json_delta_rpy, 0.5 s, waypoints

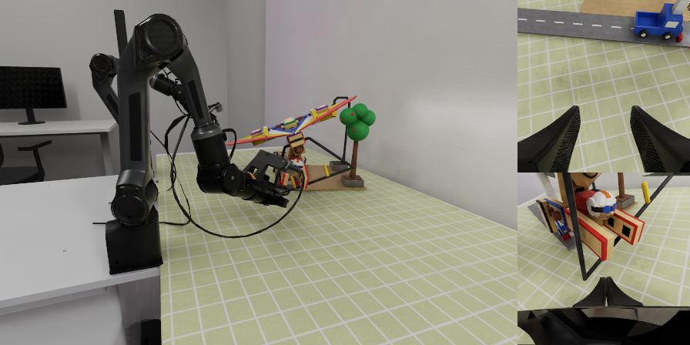R 320 -215 58, 75 51 -41, 48 -86 -18, 0. L 293 216 134, 63 -16 -76, -28 -96 -2, 49. Camera 32 -842 319, 35 89 -28, 93 -36 1

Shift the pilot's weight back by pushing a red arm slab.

{"right": {"position": {"x": 2.7, "y": 1.1, "z": 1.9}, "rotation": {"roll": 1.0, "pitch": -0.2, "yaw": -0.2}}, "left": {"position": {"x": -4.1, "y": 7.0, "z": -6.0}, "rotation": {"roll": -0.7, "pitch": 0.9, "yaw": 1.8}, "grip": 0.51}}
